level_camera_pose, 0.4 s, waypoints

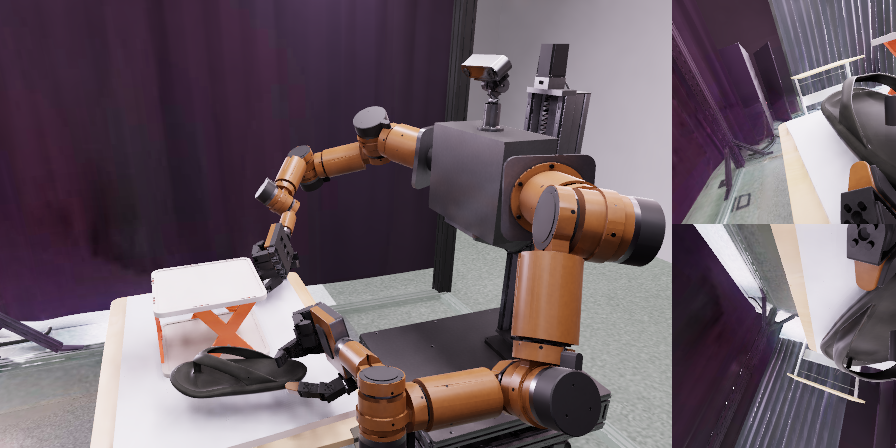R -274 684 1365, -87 50 7, 26 32 91, 38, tips -88 -70 151, -130 -151 141, -57 -109 136, -37 -90 43, -19 -109 35. L -107 650 853, -83 48 -30, -49 -33 81, 38, tips -85 70 151, -129 151 141, -57 109 137, -37 90 43, -18 109 36. Base. Camera 729, 0 34 94, 100 0 0
R432671591413550507526532591038t500500500i500500500m500500500r500500500l500500500 L473663463417548470451467581038t500500500i500500500m500500500r500500500l500500500 B500500500

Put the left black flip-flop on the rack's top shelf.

R433670591413549507526532591030t499500500i499499499m499499500r500500499l500500499 L472658465417548470451467581030i499500500m499501500r500500499
